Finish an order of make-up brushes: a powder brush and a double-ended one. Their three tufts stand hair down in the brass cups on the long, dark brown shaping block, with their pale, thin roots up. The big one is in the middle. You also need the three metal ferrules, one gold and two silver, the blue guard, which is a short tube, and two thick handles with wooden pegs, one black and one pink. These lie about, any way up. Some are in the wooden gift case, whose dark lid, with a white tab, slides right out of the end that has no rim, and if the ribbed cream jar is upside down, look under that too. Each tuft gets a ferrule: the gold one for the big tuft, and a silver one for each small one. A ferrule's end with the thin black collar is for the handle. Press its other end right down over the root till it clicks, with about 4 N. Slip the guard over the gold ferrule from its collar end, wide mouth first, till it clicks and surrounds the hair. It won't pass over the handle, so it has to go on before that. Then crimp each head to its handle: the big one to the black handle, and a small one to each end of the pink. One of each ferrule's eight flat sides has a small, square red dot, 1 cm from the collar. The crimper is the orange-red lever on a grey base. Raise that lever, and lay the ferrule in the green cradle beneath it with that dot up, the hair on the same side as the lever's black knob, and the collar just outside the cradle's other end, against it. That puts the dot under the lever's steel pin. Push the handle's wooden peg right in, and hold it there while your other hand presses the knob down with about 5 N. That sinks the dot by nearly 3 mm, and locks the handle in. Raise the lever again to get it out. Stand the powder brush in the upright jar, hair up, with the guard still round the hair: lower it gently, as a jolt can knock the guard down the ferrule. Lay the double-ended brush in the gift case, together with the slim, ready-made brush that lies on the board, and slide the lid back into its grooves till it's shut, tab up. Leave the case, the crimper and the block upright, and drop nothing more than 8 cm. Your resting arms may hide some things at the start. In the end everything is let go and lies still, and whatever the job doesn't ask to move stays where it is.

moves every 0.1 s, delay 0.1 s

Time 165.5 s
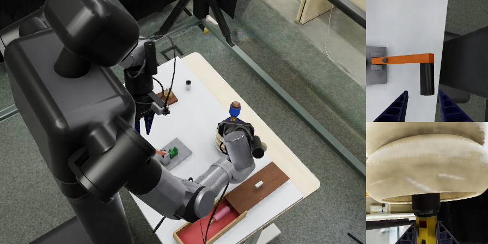C556 R541815467504561579401495509026e499750360 L464797435508584447431466436036e401739497

R500492489500501501521
R499483480
R497478474495492491500
R494476472490484483500
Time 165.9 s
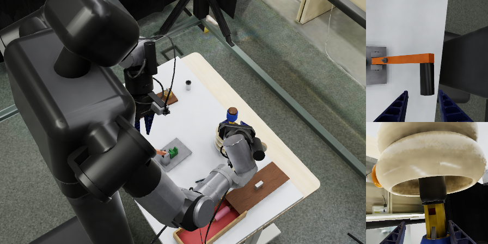C556 R541811459504565576400499506047e500749353 L464797435508584447431466436036e401739497

R494486475487476476500
R491501479484471473500
R491509481482468475500
R491511481482465477500
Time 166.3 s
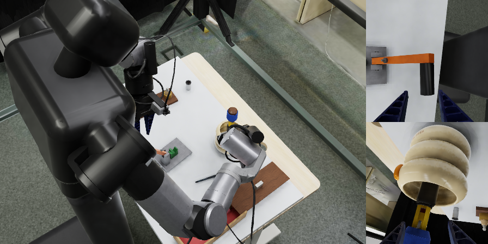C556 R538810448503581559412530463047e507743347 L464797435508584447431466436036e401739497

R493514480482464479500
R493517480481463481500
R494519480481462484500
R494520479482461486500
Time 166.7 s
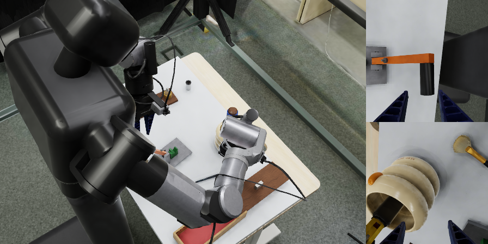C556 R535818438502594534458531415047e515736354 L464797435508584447431466436036e401739497

R492523480482460490500
R491525480481460493500
R494525483484466496500
R495526485487472498500
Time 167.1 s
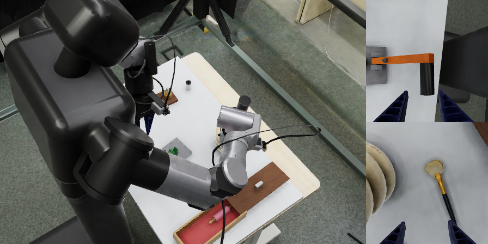C556 R532828430500600509516509402047e517733366 L464797435508584447431466436036e401739497

R497521490492482499500
R497516496495489500500
R498508499498495500500
R497502502
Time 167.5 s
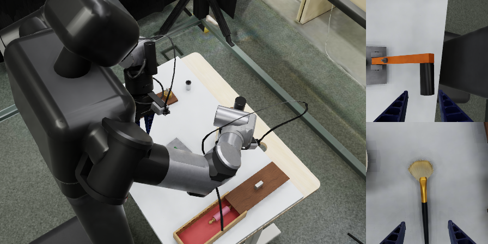C556 R531835426500600499535499406047e515734374 L464797435508584447431466436036e401739497

R499500503
R499500502
R498500502
R498500503
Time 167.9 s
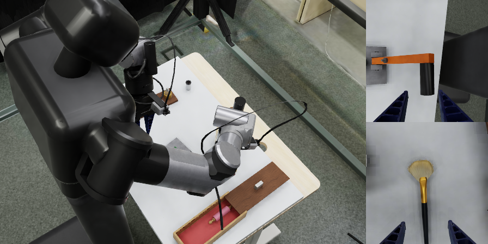C556 R531835426501600499534499406047e515734375 L464797435508584447431466436036e401739497

R498500503
R498500503
R497499503
R497499503
R498500503
R498500502
R498500502
R498500503
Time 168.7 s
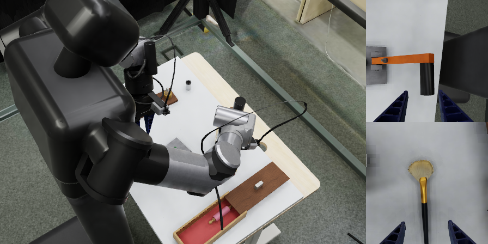C556 R531835426501600499534499406047e515734375 L464797435508584447431466436036e401739497

R498500503
R498499503
R497499503
R497499503
R498500502
R499500502
R499500502
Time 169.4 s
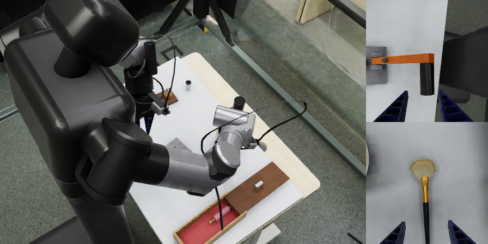C556 R531835426501600500534499406047e515734375 L464797435508584447431466436036e401739497

R498500502
R498499503
R498499503
R498500503
R497505503501500501481
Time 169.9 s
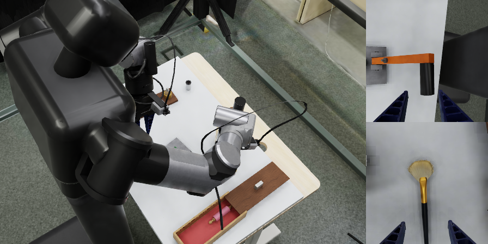C556 R531835426501600499534499406047e514734375 L464797435508584447431466436036e401739497

R496511503501500501481
R495517503500500501490
R496520502
R498515501
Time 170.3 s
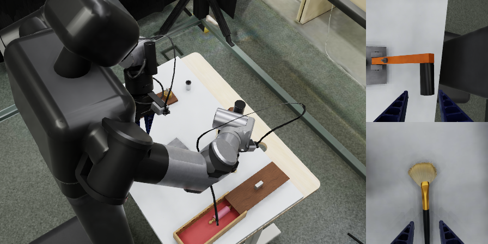C556 R531842426500600499535499406029e512735378 L464797435508584447431466436036e401739497

R499509501
R498504503
R498501504
R498499504
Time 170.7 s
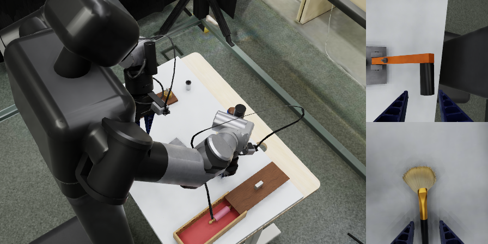C556 R531844426500600499534499406029e510736381 L464797435508584447431466436036e401739497

R498499504
R498499504
R498499503
R498499503
R498500503
R498500503
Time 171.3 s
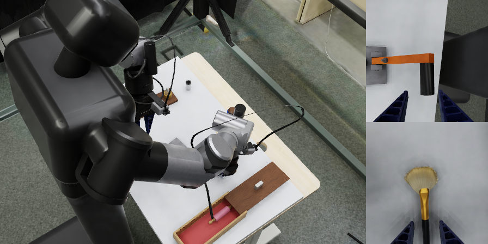C556 R531844426500600499535499406029e510736381 L464797435508584447431466436036e401739497

R498500503
R497499504
R498499504
R498499504
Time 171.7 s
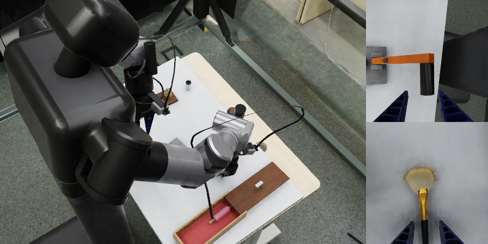C556 R531844426500600499535499406029e509736381 L464797435508584447431466436036e401739497

R498499503
R498499503
R498500503
R498500502
R498500503
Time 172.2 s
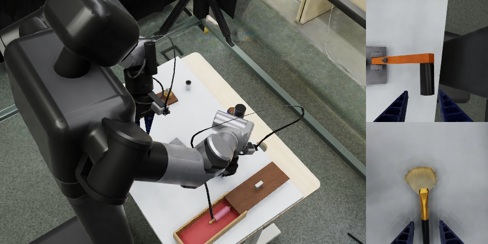C556 R531844426500600499534499406029e509736381 L464797435508584447431466436036e401739497

R498499503
R498499503
R498499503
R498500503
R498500503
R498500503
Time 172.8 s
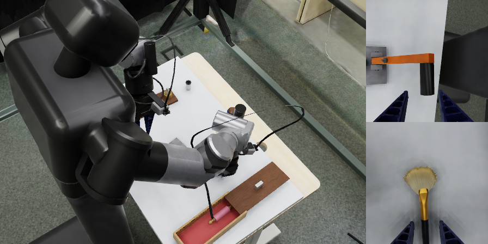C556 R531844426500600499534499406029e509736381 L464797435508584447431466436036e401739497

R498499504
R498499504
R498499504501500501472 L500500500500501500506
R497499504501500501472 L500500500500501500506
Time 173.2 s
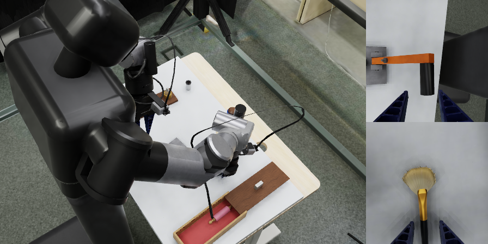C556 R531844426500600499534499406014e509736381 L464797435508584447431466436039e401738497

R497499504501500500486
R497499504501500500494
R498500501501500501494
R499500501501500501494
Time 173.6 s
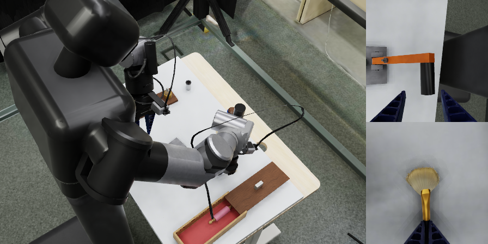C556 R531844426500600500534499406007e510736380 L464797436507584447431466436042e401738497

R497488499500504500494 L503501507501491505500
R496475496500508500494 L505502514502482510500
R493473484499523498494 L511504524502471514500
R489476474498538497494 L513506531502462517500
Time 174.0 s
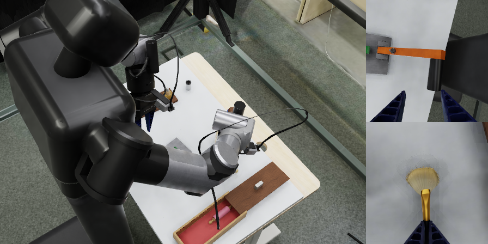C556 R531836422502600497515497401007e514735371 L466798441509586450455459421042e402739497

R486482468498543496494 L514508535503458518500
R486486469499544495494 L513508534502458518500
R485489469500544494494 L513509534501457516500
R486490468500544493494e484513460 L514510535501456515500
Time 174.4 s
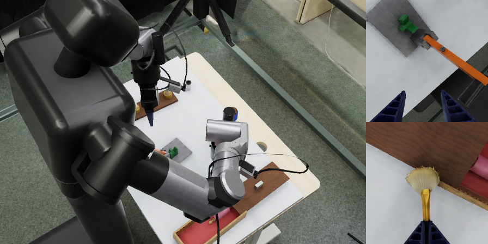C556 R527830407507599490448495415007e514737353 L472801455514591461522459412042e402739496

R486491467500544493494e479515462 L512511534500456514500
R486492467501545493494 L513511534500455512500
R488494467502544491494 L512511534500455511500
R487495467502544490494 L512511534499455510500
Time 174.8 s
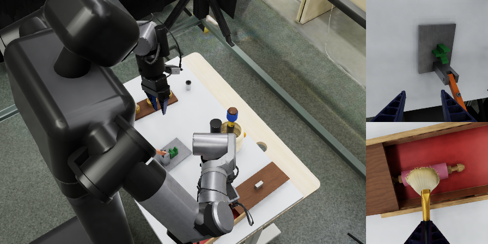C556 R522827392512598483406506467007e506742338 L478806470518594473579470447042e403742494

R486496466502544490494 L512512534498454509500
R487496466503544489494 L512513534498454508500
R486499467504544489494 L512513534497454506500
R486501467504543488494 L513513534497454505500
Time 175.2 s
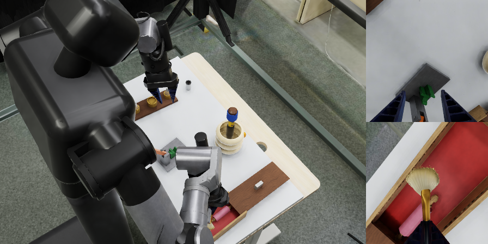C556 R518826377516596477409524534007e493745327 L484811484522596484597480512042e405745490

R488505472504537489494 L512514534497454504500
R489508477504530491494 L513513534497454502500
R492509485503521494495 L512514534496453500500
R494510491502513497494e478505500 L512515533495453499500
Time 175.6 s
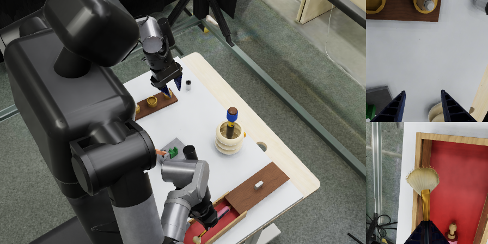C556 R515828367519594472437533570007e480748322 L490816499525597496567485573042e408749484

R497506497501506498494e486504502 L511516533495454498500
R497502499 L513515534495454497500
R499500502 L513516534495454495500
R498501502 L513516534494454494500
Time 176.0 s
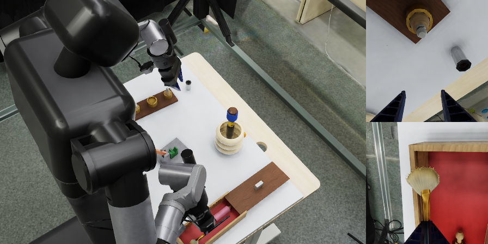C556 R514830365520594472442535574007e476749322 L495823513528596508503491599042e415751478

R498501502 L510515528494461494500
R499500502 L509513523496469494500
R499500502 L506510516497479496500
R499500502 L504506510498486498500e505496506
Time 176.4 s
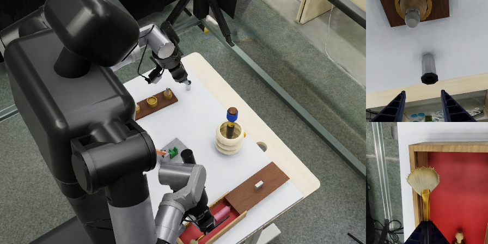C556 R514830365520594472442535574007e476749322 L499829523530594515457499590042e421751475

R499500502 L502502505499493499500e500497506
R499500502 L499501502
R499500502
hold
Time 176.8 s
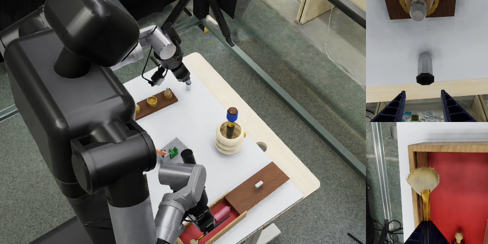C556 R514830365519594472442534574007e476749322 L500829524530594516452500588042e422750476

hold
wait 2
R500507500
R500514500501500499494
R500523498501499498494
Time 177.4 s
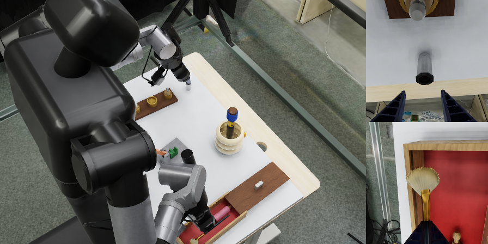C556 R514832366520594473442533574007e476749323 L500829524530594516452500588042e422750476

R499529497501499498494
R498523496
R498514496
R500507498
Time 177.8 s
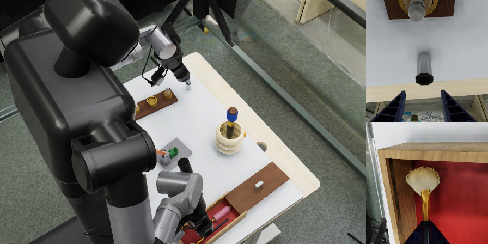C556 R514841366522594475442534574007e474750323 L500829524530594516452500588042e422750476

R501504499
R501502500
hold
hold
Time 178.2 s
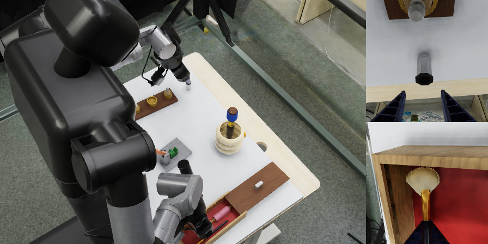C556 R514842365522594474442534574007e474750324 L500829524530594516452500588042e423750476

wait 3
L501506501
L503511503
L505515503
L507517503
L505515501
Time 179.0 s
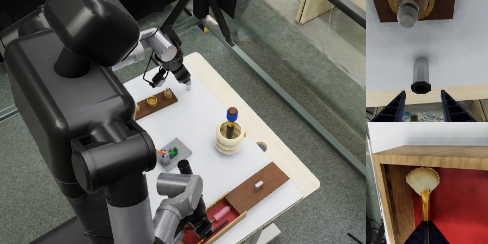C556 R514842365522594474442534574007e474750324 L501835526530594517452500588042e425749477

L505510499
L504504498e503496506
L503500497e499498505
hold
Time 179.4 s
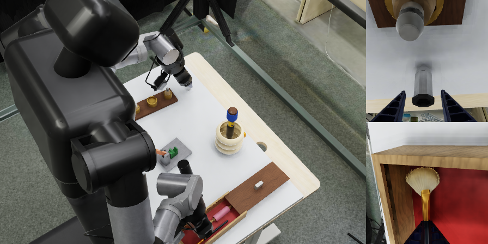C556 R514842365522594474442534574007e474750324 L501838526529594516452500588042e428747478

L502499499
hold
hold
R500500500500500500514 L501500500500499500460
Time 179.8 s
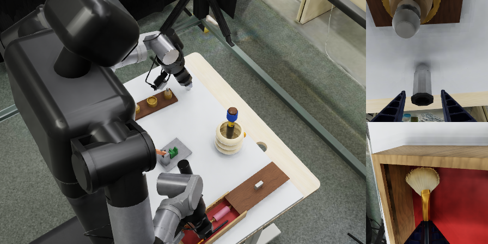C556 R514842365522594474442534574007e474750324 L502838526530594516452500588042e428747479

R500500500500500500509 L501500500500499500460
R500500500500500500505 L502499500500500500473
L502499499500501500478
L502499499500501500478
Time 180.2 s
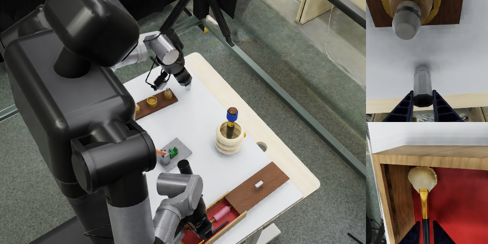C556 R514842365522594474442534574015e474750324 L502838526529594516451500587023e428747479

L501499499500500500478
hold
R498490503 L501486500
R495480505 L500474499501502500490
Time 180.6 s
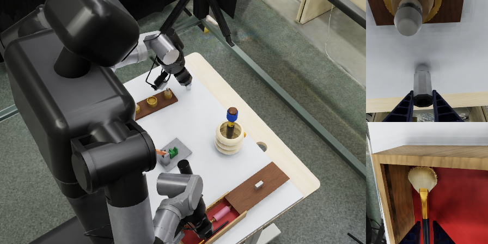C556 R514841366522594474442534574015e475750324 L501836525529595516451500587023e426747480

R502476516504499503500 L493465496505518505490
R509476523507499506500 L484465490507532511490
R526485532511500508500 L481472488508539513490
R533495536513501511500 L480480486507542514490
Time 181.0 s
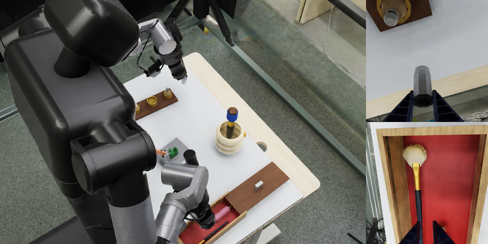C556 R516833376513598484438520576015e479750325 L496823522522597514490488599023e419747483

R534498529511501509500e520503518 L478486485506543514490
R529499523509501507500e515503518 L478487486505543513490
R517501516506501506500 L478489486503543512490
R514500510504501503500 L479489487502543512490
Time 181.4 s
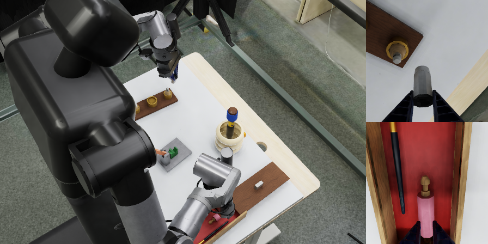C556 R528833386501600498438502578015e486750331 L485818516510599510555486583023e415743491

R506500505 L479490487501543512490
R502499501 L480491486499543512490
L479492486498543511490
L479492487497543510490
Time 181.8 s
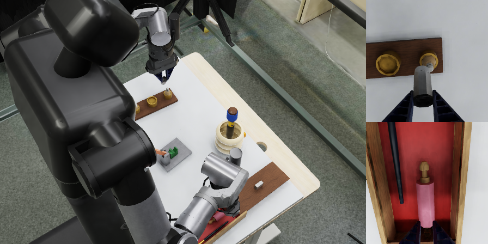C556 R529833387500600500438500579015e488750332 L475815510498600506595500532023e413738496

L478493487495543510490
L478493487494543510490
L478495487493543509490
L478496486491544509490
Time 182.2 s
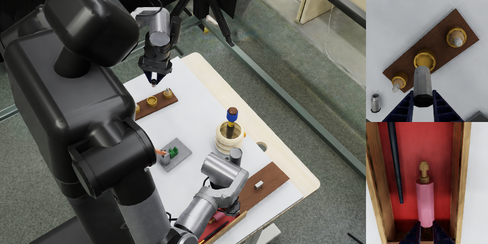C556 R529833387500600500438500579015e488750332 L465812505486599502593514466023e414733500

L478497486490543508490
L479497487489542508490e503484511
L478500487488542508490e505484510
L478503489487542507490
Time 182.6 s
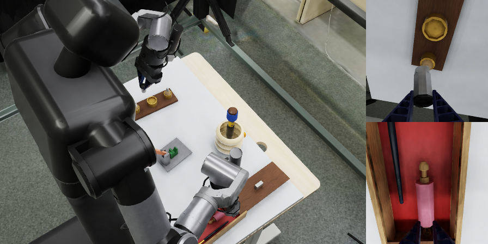C556 R529833387500600500438500579015e488750332 L455812499473596498551513415023e415729503

L481510488487535505490
L484515491490528504490
L491516494494516503490
L496516496498506502490e508499499
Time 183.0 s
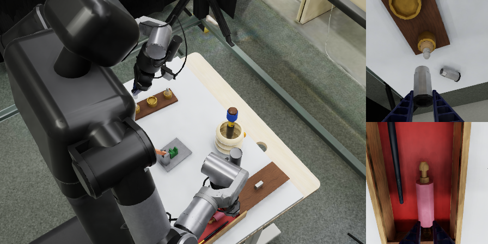C556 R529833387500600500438500579015e488750332 L449817495466594496512500401023e416728503

L499509499e505496502
L500502502
hold
hold
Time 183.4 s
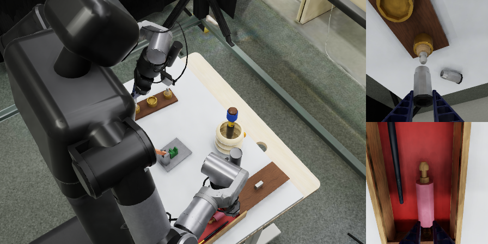C556 R529833387500600500438500579015e488750332 L448819495465594496511500401023e417728503

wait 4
L500502499498500499490
L501504499497499499490
L499506500498499499490
L499506500
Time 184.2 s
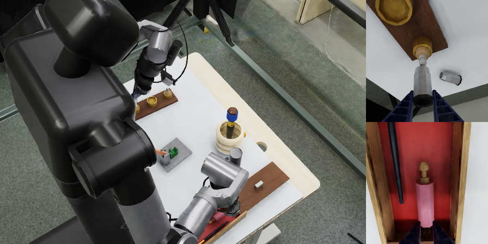C556 R529833387500600500438500579015e488750332 L449821495467594494511498401023e417728503

L499506499
L500506499499500500490
L499504498e503497501
L498504499e503496502
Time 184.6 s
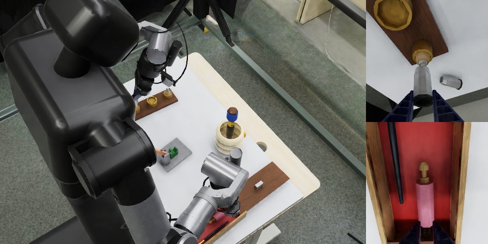C556 R529833387500600500438500579015e488750332 L449823494467594493511496401023e418729503

L499504502
L499505501
L500506500
L500506499
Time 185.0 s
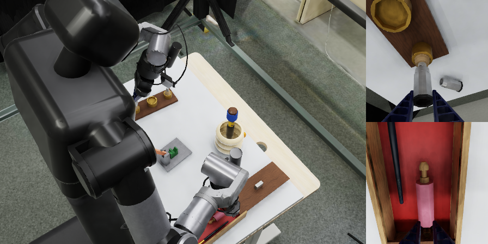C556 R529833387500600500438500579015e488750332 L449825495467594493511497401023e418729503

L499505499
L499506499
L499506499
L500506499
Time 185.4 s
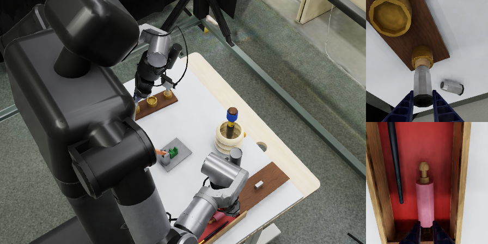C556 R529833387500600500438500579015e488750332 L449826495467594493511497401023e419729502

L500506499
L500500500
L500500500
hold
